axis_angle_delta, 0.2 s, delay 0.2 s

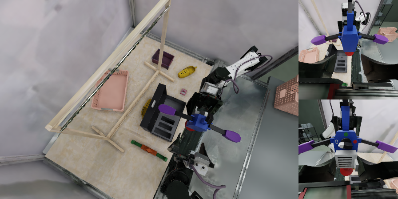R 79 26 398, -9 96 25, 100 9 2, 62. L 77 118 426, 6 -99 -9, -100 -6 0, 87. Camera 206 209 1007, 14 -27 -95, -89 -46 0

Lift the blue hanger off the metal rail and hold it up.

right position: 0.5 0.2 0.1; rotation: 0.23 0.37 -0.90 1.5; gripper: 2.1
left position: 0.0 0.0 0.0; gripper: 8.8
